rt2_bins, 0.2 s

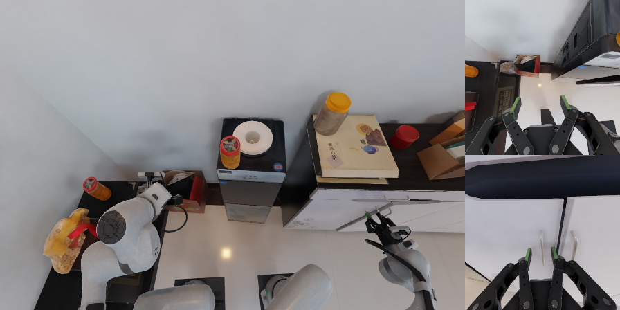R 327 -727 197, 97 6 -25, 6 -100 -1, 45. L 348 251 547, 50 -3 -87, -1 -100 3, 86. Camera 75 -20 1305, 51 1 -86, -4 -100 -4

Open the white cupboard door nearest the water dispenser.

0 128 128 128 128 128 129 122 128 128 128 128 128 128 0
